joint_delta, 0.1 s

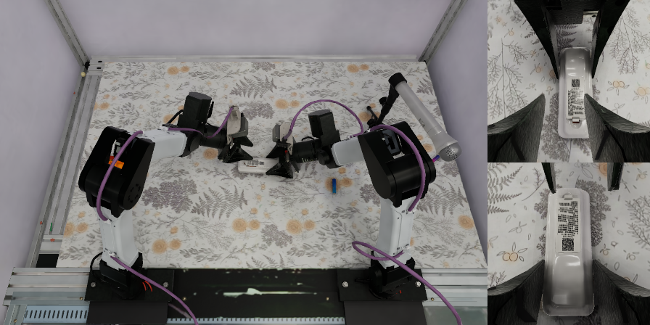R joints 19 117 53 16 -60 -43, 335 -44 20, 3 93 -37, 100 -4 0, 46. L joints -23 112 61 8 60 42, 347 12 79, 1 -94 -35, -100 1 -6, 38. Camera -184 21 976, 48 1 -88, 0 -100 -1

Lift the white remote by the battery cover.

R507500500493510507486 L512521497435521548499
